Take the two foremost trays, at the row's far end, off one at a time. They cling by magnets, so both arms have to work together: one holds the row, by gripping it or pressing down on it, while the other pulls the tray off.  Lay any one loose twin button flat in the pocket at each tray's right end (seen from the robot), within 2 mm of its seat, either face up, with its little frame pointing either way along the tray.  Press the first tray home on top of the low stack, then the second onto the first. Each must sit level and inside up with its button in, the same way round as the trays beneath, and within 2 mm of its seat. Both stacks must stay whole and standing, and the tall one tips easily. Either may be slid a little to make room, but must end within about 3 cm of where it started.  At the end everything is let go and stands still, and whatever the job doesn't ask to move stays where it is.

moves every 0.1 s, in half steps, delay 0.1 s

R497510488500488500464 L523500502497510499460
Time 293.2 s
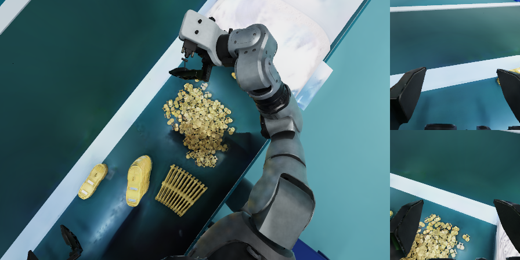C582 R489643309422560517528509596082e542637272 L415668212441532574578499563081e487659169

R492520477501476502464 L544498503496518500460
R488526463501464502479 L566492508494530502460
R485526458504460502500 L576486511497536502469
R488520467504468502500e525496494 L561486511498528501481
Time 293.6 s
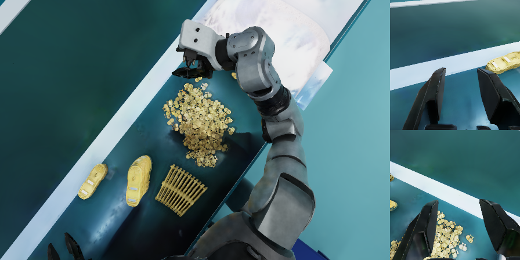C582 R488647305420560506515509599047e544639271 L423669211450536578584501554029e491658166

R487522465502466503500e526492496 L564488511498528501493
R484522460502462503500 L571488512497532502500
R484518467500468504500 L560490509497528502500
R487522468502466503500 L564488511497532502500
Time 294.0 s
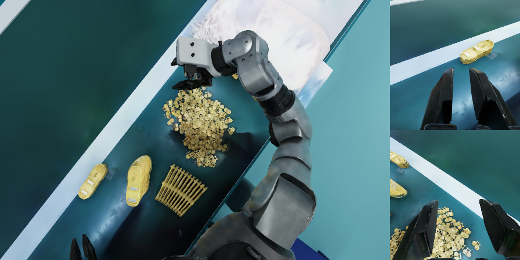C582 R486652299420559491494508600047e547639269 L435667212464538585592502538017e495655161

R488528458502462503500e513490501 L573492510496536500500
R490522466502470503500e517486504 L559494507497528499500
R488522463502466503500 L560494512497530499500
R482526457500460504500 L570496513494534499500
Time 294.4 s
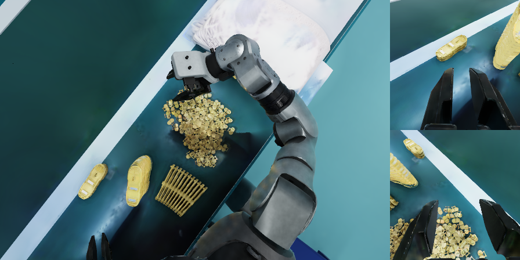C582 R485657293423559476475507597047e548638269 L446667214480541589598503521017e498652157

R481534451502454503500 L582498514493542500500
R479540449502452503500e483494513 L581498515493542500500
R479544449504452502500e477492517 L576500515491544501500
R480542446501450502500 L576502515490544499500
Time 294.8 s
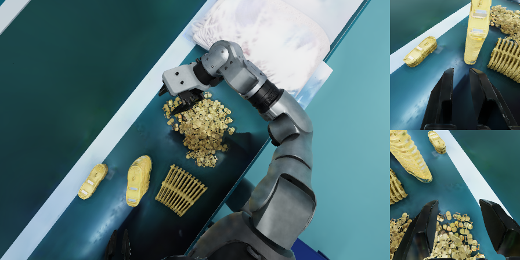C582 R481663284431558457450505586047e545638270 L459666216502544590600503496017e498650153

R473542443500452504500 L573506515490542499500
R475546442501452502500 L572508516492542498500
R475552445504452500500e442504509 L570508517492540498500
R477550448504454500500e437498509 L566510515492538498500
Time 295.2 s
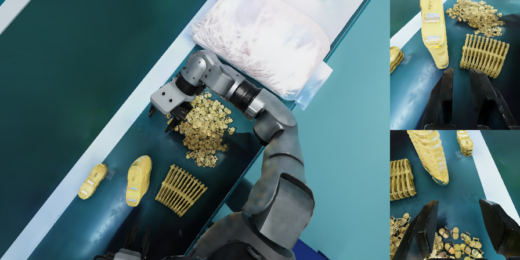C582 R476671274445557439427503568047e537639272 L472667219525549583595502470017e495649151

R486536464503468501500 L546508509493526497500
R487530465498474501500 L531514511496514498500e485500498
R486524471501476502500 L523518514496506498500e493500500
R483524473501476502500 L521522515
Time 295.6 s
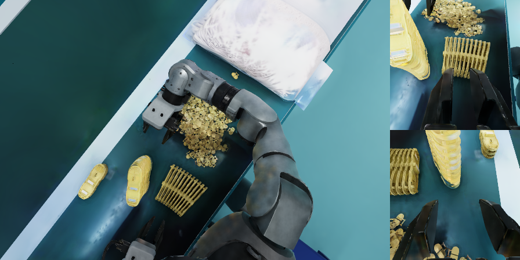C582 R473678267458558430415502552047e529639273 L479668222538551577590501456017e491649151

R490518480503482501500e465488505 L516518511497502499500
R492516484502490499500e478488507 L510512505
R492510484 L504506502
R489508483498498504500
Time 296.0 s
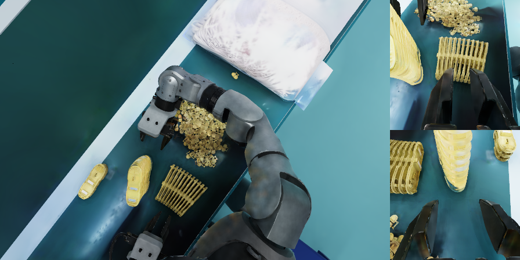C582 R472682264467559427410503543047e523639273 L482671224539552576589500454017e491650151

R488504484
R487502487499498503500
R490504488
R491506489501496502500
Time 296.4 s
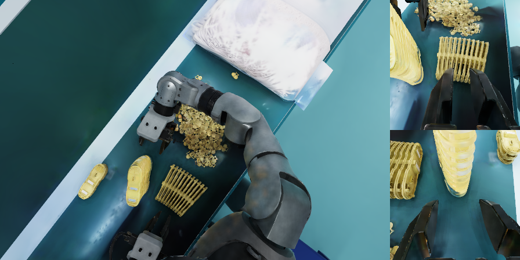C582 R471683261466558426410502543047e522639272 L482671224539552576589500454017e490650151

R491502494e492490505
R493498497e494488509
R494494499
R493494497
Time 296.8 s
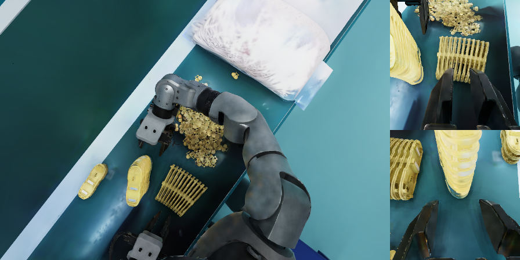C582 R470685260468559426409502541047e521639272 L482671224539552576589500454017e491650151

R492492503
R492490503
R494492502
R497496499
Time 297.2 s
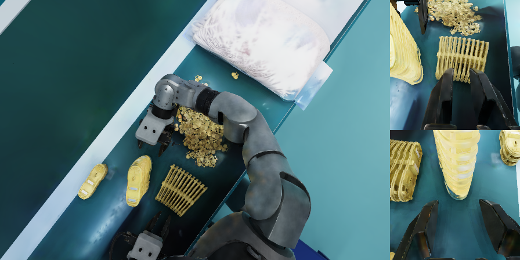C582 R470684260468559426409501541047e521638272 L482671224539552576589500454017e491650151

hold
hold
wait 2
R495508492497498499500
R491516482494494502500
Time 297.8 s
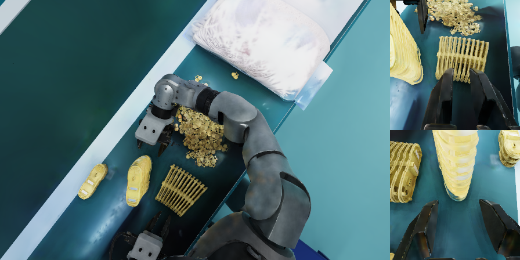C582 R469684260467558426409501541047e520638272 L482671224539552576589500454017e491650151

R493520481494494502500
R499520484497494499500
R501518487
R502516485499494498500
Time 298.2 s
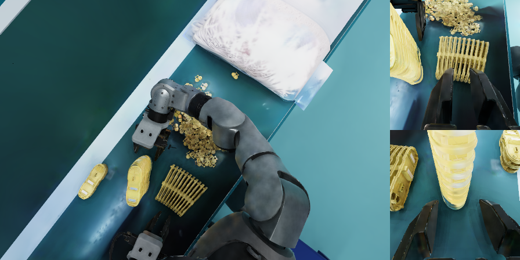C582 R467686257468555423408501539047e515639270 L482671224539552576589500454017e491650151

R503514486
R503512486
R503512486
R500510481
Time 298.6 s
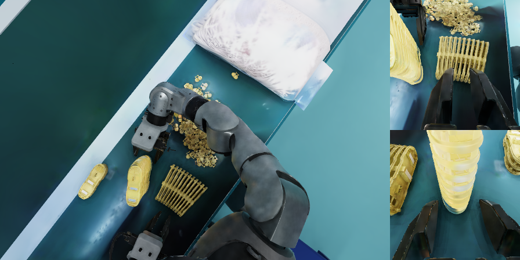C582 R467687255469554422408501538047e513640268 L482671224539552576589500454017e491650151

R503510486
R505508490
R506508494501498497479
R506508494501498497479
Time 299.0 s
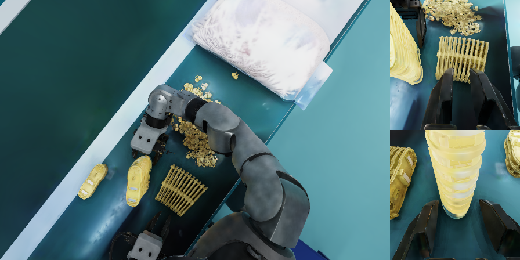C582 R466688254469554422407501538047e513640268 L482671224539552576589500454017e491650151

R506506494501498497489
R506506494501498497495
R504506495501498497495
R505504497499498498495
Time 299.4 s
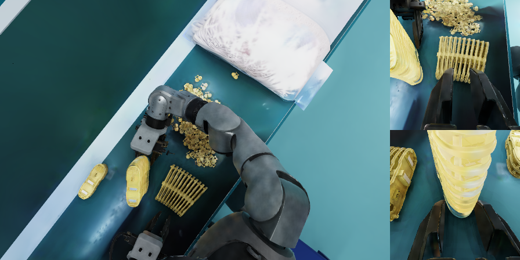C582 R466688253469554422407501538031e514640268 L482671224539552576589500454017e491650151

R505504497499498498505
R503504498
R502504499
R502504499
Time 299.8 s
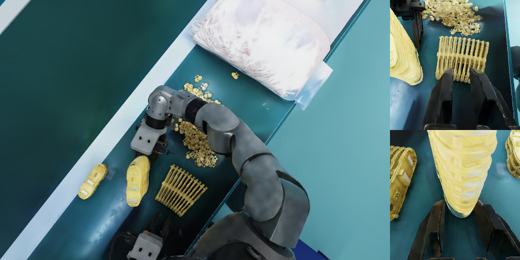C582 R466688253469554422407500537031e513640268 L482671224539552576589500454017e491650151

R502502499
R503502498e506498506
R503502498
R503504498
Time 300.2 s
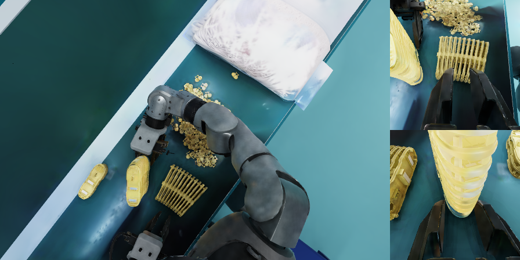C582 R466688253469555422407500537031e512640268 L482671224539552576589500454017e491650151

hold
R502504499
hold
R502502499
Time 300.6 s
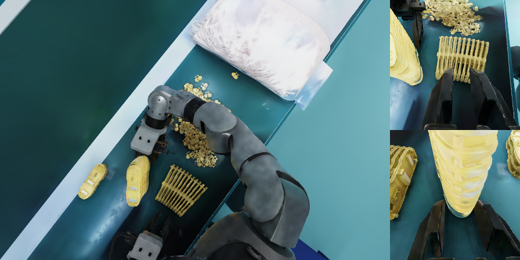C582 R466688253469554422407500537031e512640268 L482671224539552576589500454017e491650151

hold
R501502497500502500500
R501502497500504500500
R498502497499506498500
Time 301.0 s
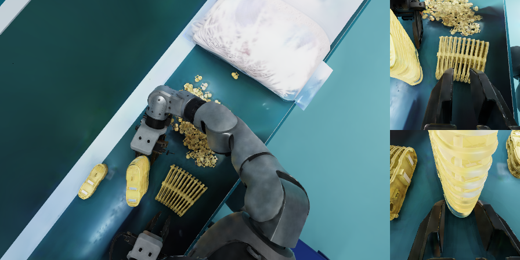C582 R466688253469555422407500537031e513640268 L482671224539552576589500454017e491650151

R495502496499508498500
R491502494499510498500
R488502493500512500500
R486502492500514500500
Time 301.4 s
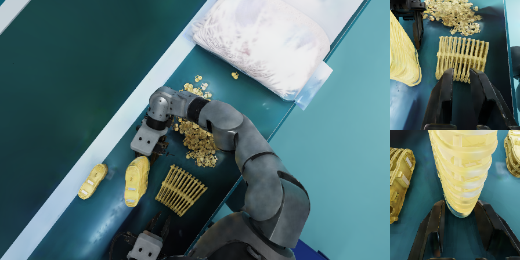C582 R466688253467555423409501540031e516640269 L482671224539552576589500454017e491650151

R484500494498514501500
R485500495498512501500
R486500497501512502500
R487500499501512502500
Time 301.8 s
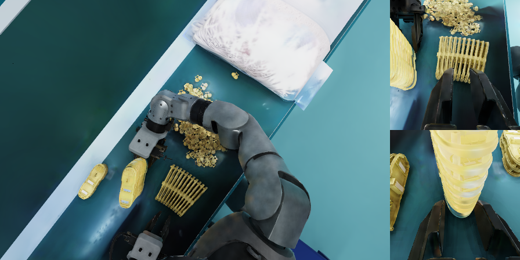C582 R464688252463555425411502546031e518641270 L482671224539552576589500454017e491650151

R487498499501510502500
R490498499501506502500
R492498503
R495498503
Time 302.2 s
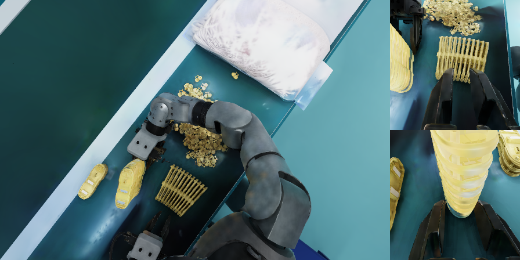C582 R463688251460555427413502549031e520641270 L482671224539552576589500454017e491650151

R495498503
R495498503
R495498503
R495498503
R495498503
R497498502
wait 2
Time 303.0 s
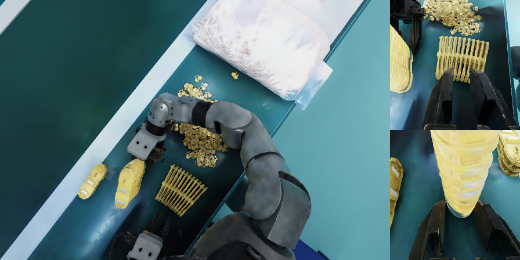C582 R463688251459555427413502550031e520641270 L482671224539552576589500454017e491650151

hold
hold
R498500501500500500514
R501500502500500500514
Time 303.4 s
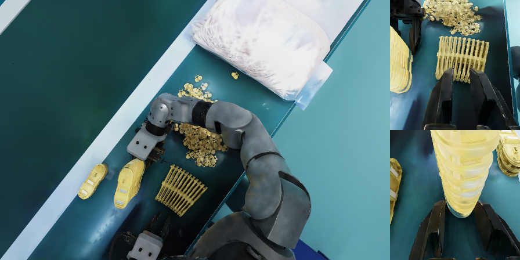C582 R463689251459555428414501550033e520641270 L482671224539552576589500454017e491650151

R502498499498498501508
R502496499
hold
hold
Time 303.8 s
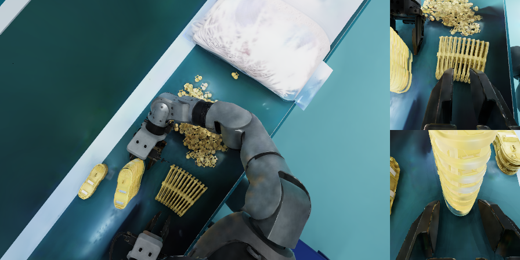C582 R463689252458555428414501551043e520641270 L482671224539552576589500454017e491650151

R505496508
R510494520
R516480525498500494500
R520470528498500489500
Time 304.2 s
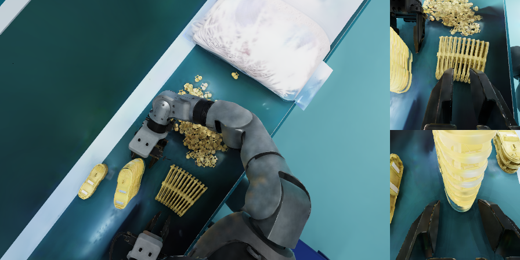C582 R464688254459555427413502550043e521640271 L482671224539552576589500454017e491650151

R527458513498498478500 L504510510500502500500
R534452497498496471500 L506520520502504499500
R542460480500494462500 L507528529499506498500
R547470465500494460500 L508530531499508498500
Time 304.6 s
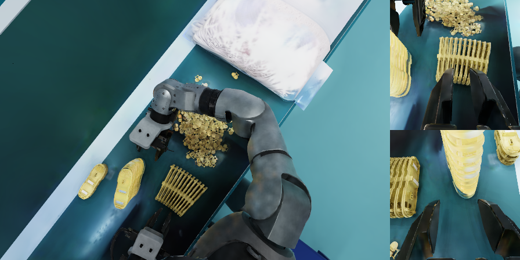C582 R470682257468561427414513549043e525636275 L482673226540552576588500453017e490651153

R546480461499494461472 L508530528499506498500
R543486463499496465472 L510530522499506498500
R532490472499496472484 L506522517
R523498476497498481500 L505516511
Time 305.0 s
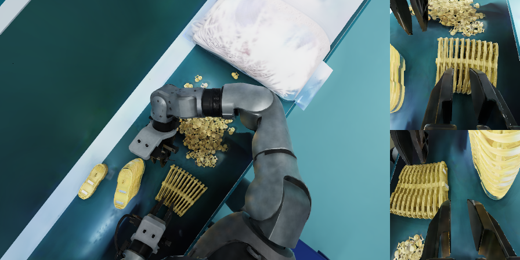C582 R477678251485566427417532546017e528631278 L483678231543551574587499450017e487654157

R515504479494500487500 L502512506
R512508481494502490500 L500510504
R509508480492502491500 L500508504
R506506484493502493500e495494503 L499506503
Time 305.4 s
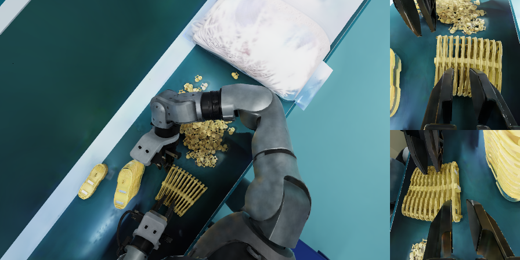C582 R480679248491566425420539545016e527631278 L484680232544552574586499449017e487654158

R505510490495502496500e495496503 L499504503
R505514492
R502516496498502497500
R501510497
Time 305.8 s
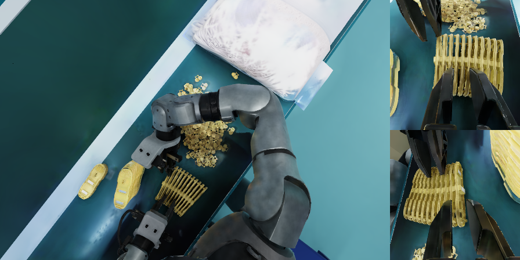C582 R481680246492564424421542544016e527631278 L484681232544552573586499449017e487655158

R502506499
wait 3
R502504499
R504506500
R503506501
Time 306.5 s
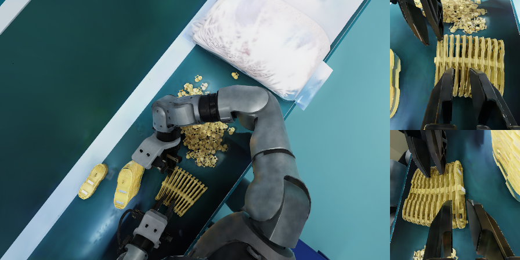C582 R481681245492564423421544544016e526631278 L484681232544552574586499449017e487655158

R501504502
R501504502
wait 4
R499502503
R499504503 L500498500
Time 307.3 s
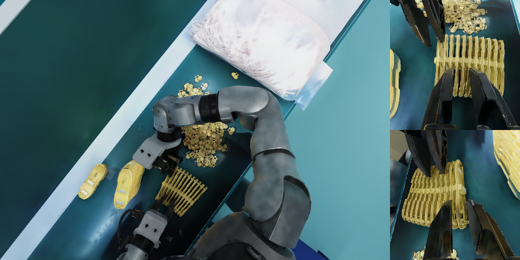C582 R481682245492563423422544544016e526632278 L484681232544552574586499449017e487655158

R502506503 L500502500
R503504505 L500504500
R504504507 L499508498
R504504507 L499508498
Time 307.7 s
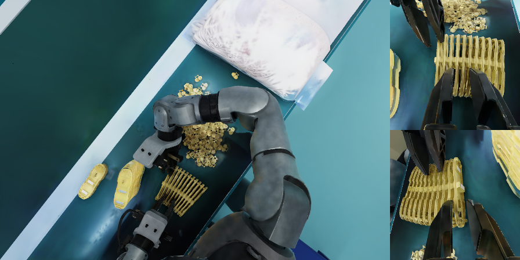C582 R481683246492563423422544544016e526632277 L484681232544551574586500449017e487655158

R504506507 L498512497
R503504508 L496516493
R503504508 L496514493
R502504511 L497514492493498497500
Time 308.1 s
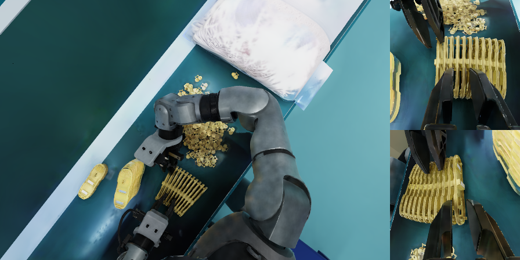C582 R482683246492563422421544543016e527632277 L484681233545550574585502448017e487655158

R502504511 L497512492493498497500
R500506512 L497512492493498497500
R498506508512498507500 L497512492494496499500
R499506506520496513500e511482510 L497512492493496500500
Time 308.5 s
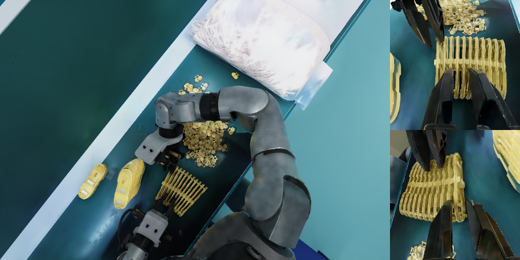C582 R482683247493562422421544543015e527632277 L484681233545549574585502447017e487655158

R498506501528496518500e516478511 L497512492493498500500
R496506498528498518500 L497512492493498497500
R495504496519500512500 L498512494494498499500
R496504498509500506500 L498510494
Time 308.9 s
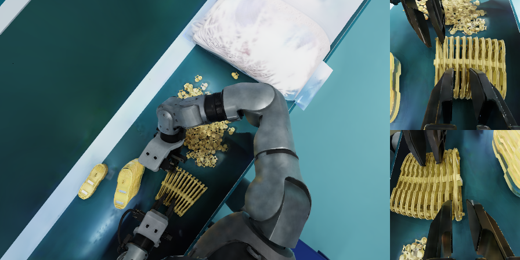C582 R482684247489571430417532545015e529630279 L484681233545550575585502448017e487655158

L497510495
L497510495
L497510495
L498510494
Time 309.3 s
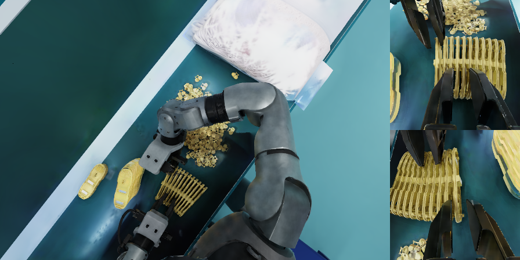C582 R482684247487573433416528546015e529629279 L484681233545549575585502448017e487655158

L498510494
L497510495
L497510495
L498510494
L498510494
L497510495
L497510495494498499500
R496502498512498511500 L498510494
R494504494523498521500 L498510494494498499500
R489504490530498528500 L497510495
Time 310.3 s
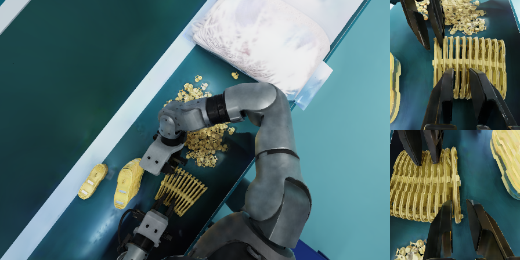C582 R481685247484575436415522548015e530629279 L484681233545549574585502448017e487655158

R487502487531496530500 L497510495
R489502486521496518500 L497510495
R492500488509496506500 L498510494
R497500492 L498510494
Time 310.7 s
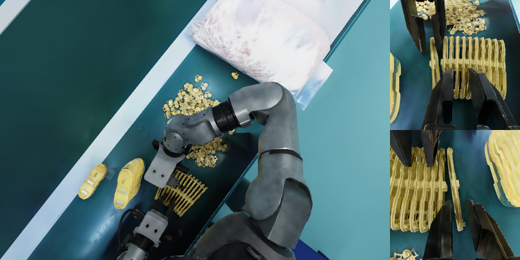C582 R479686246473582449413502549015e532629279 L484681233545549574585502447017e487655158

R498498494 L497508495
R500496496498498501485 L498510494
R500496496498498501485 L498510494
R501496494 L498510494
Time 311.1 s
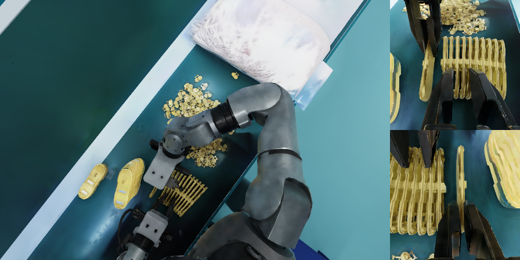C582 R478686245473582450413501549004e532629279 L484681233545549574585502447017e487655158

R501496494 L497510495
R501496494 L498510494
R490490514 L498510494
R479484530 L498510494
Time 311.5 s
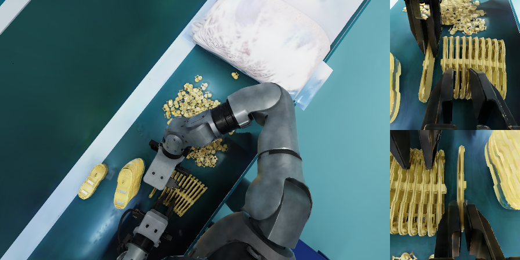C582 R478686245473582449413501549004e532629279 L484681233545549574585502448017e487655158

R481486560503496508497 L498502494
R491492572505492511497 L498494494
R496494557505492511497 L498496494494498499500
R498498549504494510497 L497482492
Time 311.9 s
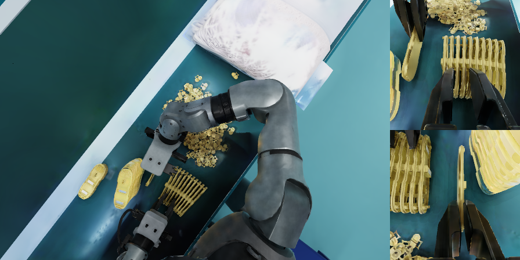C582 R476684253472581449411498546004e532627280 L484681233544550574586500449017e487655158

R500498545504494510497 L496472490
R501498547505496508497 L497464492
R501498535504496507497 L499468498
R501498521 L498474494504504502500
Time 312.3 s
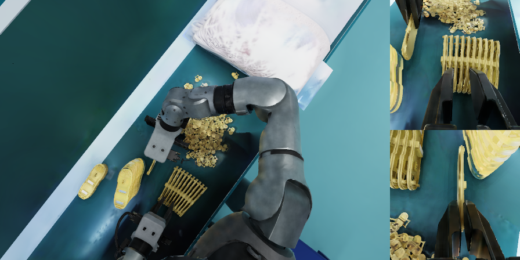C582 R476684261469581450409492542004e533626280 L483678231544553573586498450017e487654157

R500498512 L498478489504504502500
R500498507 L499480487504504502500
R500500507 L500478488506504501500
R500500507 L499478491506504501500
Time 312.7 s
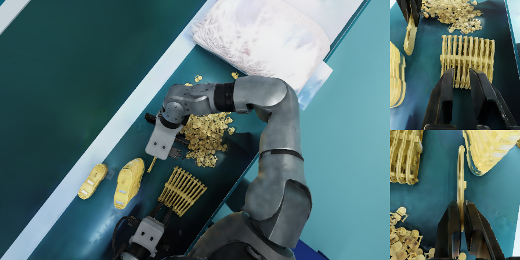C582 R476684262469581449409490540004e533626280 L483676228544554572586498449017e486653156

R500500507 L499478491506504501500
R499500506 L500480493506504501500
R500500504 L502484496506504501500
L503488501
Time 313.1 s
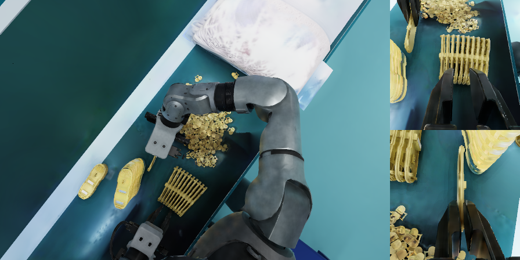C582 R476684262469581450409490541004e533626280 L482674226545554572585498448017e486652154

L501490502
L501490502
L501490502
L501492502
